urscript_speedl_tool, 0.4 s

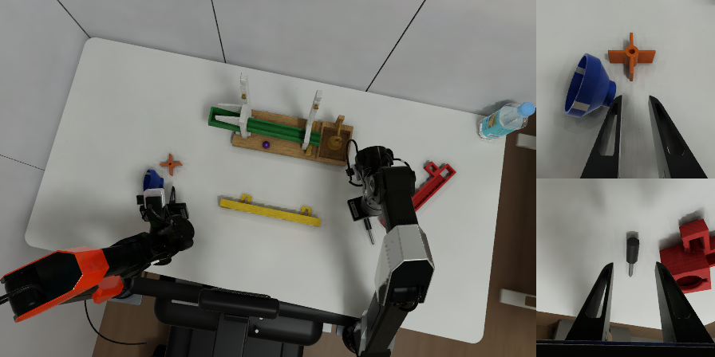R 254 979 89, 10 99 -13, 96 -6 27, 32. L -247 993 143, -5 50 86, 100 0 6, 23. Camera 1047, 1 98 18, 100 -1 0

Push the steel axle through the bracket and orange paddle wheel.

speedl(in_tool([-0.007, 0.003, 0.000, 0.02, -0.01, 0.05]), a=5) # right
rq_move(168) # right
speedl(in_tool([0.000, 0.000, 0.000, 0.00, 0.00, 0.00]), a=5) # left
rq_move(193) # left
